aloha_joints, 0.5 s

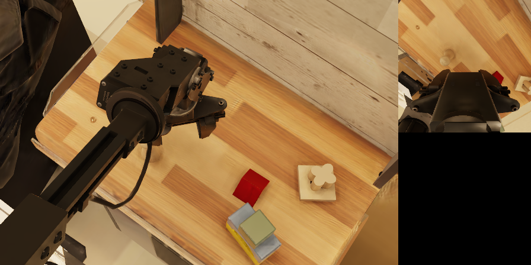R joints 9 -2 33 2 59 -39, 251 48 102, 0 1 -100, 73 -68 -1, 44. Camera 74 -109 767, 27 19 -94, 59 -81 0
[0.164, -0.043, 0.579, 0.040, 1.029, -0.680, 0.79]

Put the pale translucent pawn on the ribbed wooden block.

[0.272, -0.047, 0.651, 0.039, 0.953, -0.574, 0.79]
